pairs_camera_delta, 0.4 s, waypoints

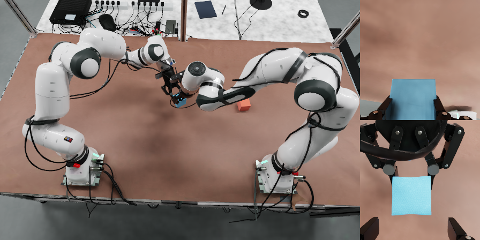R 20 -117 1173, -13 24 96, 86 -46 23, 89. L -15 -137 1237, 36 87 33, 86 -45 25, 54. Camera 1175, 1 -45 -89

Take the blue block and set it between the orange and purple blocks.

R: position x=-15 y=+3 z=+41 rotation rx=-0.1 ry=-0.5 rz=+0.3 | L: position x=+2 y=-1 z=+1 rotation rx=+0.0 ry=+0.1 rz=-0.1 grip=-40
